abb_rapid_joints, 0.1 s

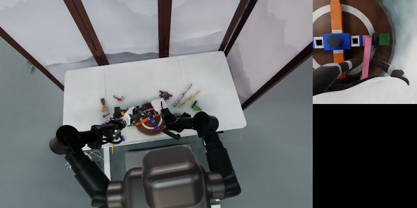R joints 84 7 -31 65 -43 -26 -33, 467 25 53, -1 33 -94, 94 34 10, 22, tips -30 132 183, -35 170 191, -34 130 137, -57 133 135, -75 133 133. L joints -99 37 38 -110 -44 16 -20, 404 58 216, 22 -97 6, 84 16 -52, 25, tips 47 129 181, 54 170 189, 48 129 136, 70 130 131, 89 132 128. Camera 40 19 1244, 36 -2 -93, -8 -100 -2
T_ROB_R: MoveAbsJ [83.6,6.9,-31.2,64.8,-42.8,-26.5,-32.7], vmax, fine, tool0;
T_ROB_R: g_MoveTo 21.9;
T_ROB_R: Set_thumb [-29.8,132.1,182.8];
T_ROB_R: Set_index [-35.3,170.3,191.4];
T_ROB_R: Set_middle [-34.4,130.3,137.1];
T_ROB_R: Set_ring [-57.1,132.6,135.4];
T_ROB_R: Set_little [-75.4,132.6,133.3];
T_ROB_L: MoveAbsJ [-98.8,36.8,38.2,-109.6,-44.1,16.5,-20.0], vmax, fine, tool0;
T_ROB_L: g_MoveTo 24.6;
T_ROB_L: Set_thumb [47.1,129.1,181.3];
T_ROB_L: Set_index [53.8,169.5,189.4];
T_ROB_L: Set_middle [47.9,129.1,135.6];
T_ROB_L: Set_ring [69.6,130.2,131.1];
T_ROB_L: Set_little [88.6,132.1,128.1];

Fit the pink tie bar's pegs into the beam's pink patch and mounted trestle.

T_ROB_R: MoveAbsJ [83.9,6.8,-31.2,64.9,-42.8,-26.6,-32.9], vmax, fine, tool0;
T_ROB_R: g_MoveTo 27.4;
T_ROB_R: Set_thumb [-29.7,132.4,182.7];
T_ROB_R: Set_index [-35.2,170.0,191.3];
T_ROB_L: g_MoveTo 27.0;
T_ROB_L: Set_thumb [47.1,129.4,181.1];
T_ROB_L: Set_index [53.7,169.0,189.3];
T_ROB_L: Set_ring [69.5,130.2,130.9];
